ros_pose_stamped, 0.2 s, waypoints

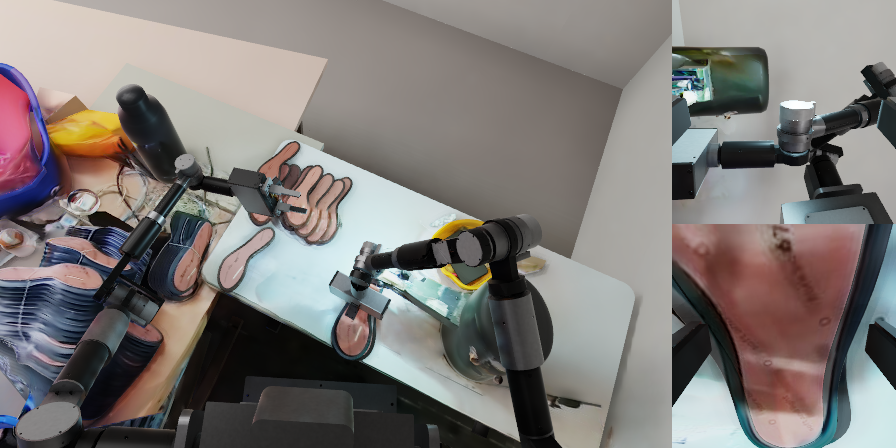R 381 -95 53, 3 -5 -100, 44 90 -3, 64. L 571 78 291, -23 -96 17, 5 16 99, 77. Camera 67 -25 1356, 39 1 -92, 6 -100 2
right_pose: {position: {x: 0.3807, y: -0.0952, z: 0.0528}, orientation: {x: 0.226, y: 0.974, z: -0.021, w: 0.021}}
right_gripper: {position: 0.0642}
left_pose: {position: {x: 0.5710, y: 0.0778, z: 0.2914}, orientation: {x: 0.640, y: -0.071, z: -0.093, w: 0.759}}
left_gripper: {position: 0.0771}

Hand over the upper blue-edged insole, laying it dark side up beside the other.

right_pose: {position: {x: 0.3821, y: -0.0971, z: 0.0394}, orientation: {x: 0.221, y: 0.975, z: -0.020, w: 0.021}}
right_gripper: {position: 0.0644}
left_pose: {position: {x: 0.5711, y: 0.0780, z: 0.2912}, orientation: {x: 0.641, y: -0.072, z: -0.092, w: 0.758}}
left_gripper: {position: 0.0777}
